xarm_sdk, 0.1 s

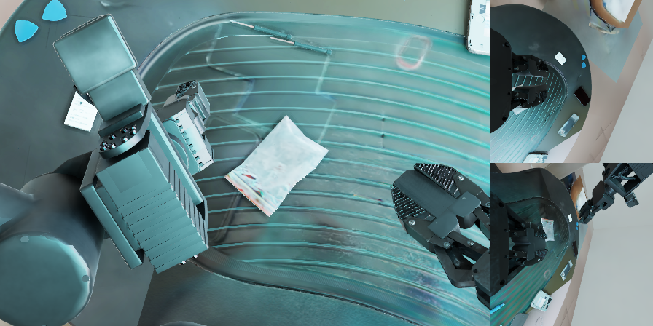R 310 -155 121, 69 59 -42, 66 -75 3, 0. L 392 101 137, 56 11 -82, 40 -90 16, 20. Camera 147 3 838, 26 2 -97, -1 -100 -2
right.set_servo_cartesian([309.7, -155.4, 121.0, 175.3, -64.8, 45.5])
right.set_gripper_position(0)
left.set_servo_cartesian([391.9, 100.9, 137.1, 169.0, -33.4, 30.0])
left.set_gripper_position(203)

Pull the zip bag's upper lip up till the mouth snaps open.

right.set_servo_cartesian([299.8, -133.7, 108.8, 177.7, -63.4, 46.6])
left.set_servo_cartesian([383.1, 83.0, 129.3, 170.1, -28.3, 32.5])
left.set_gripper_position(195)
